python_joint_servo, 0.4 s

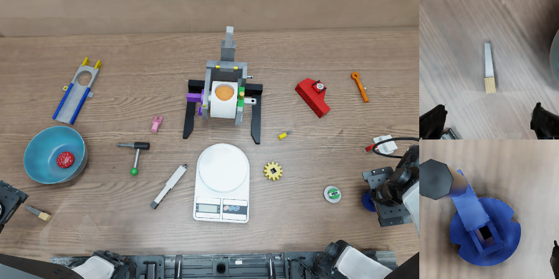R joints -36 78 35 -36 12 44, 160 -420 49, 3 -28 -96, -99 -12 0, 90. L joints 60 82 59 -52 0 0, 146 505 133, 13 22 -97, 87 -50 0, 63. Camera 65 26 792, 35 0 -94, -3 -100 -1
right.servo_j([-0.632, 1.360, 0.608, -0.629, 0.214, 0.774])
right.gripper.move(0.090)
left.servo_j([1.049, 1.439, 1.022, -0.902, -0.002, -0.002])
left.gripper.move(0.063)

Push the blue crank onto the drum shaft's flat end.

right.servo_j([-0.648, 1.444, 0.573, -0.532, 0.196, 0.734])
left.gripper.move(0.064)
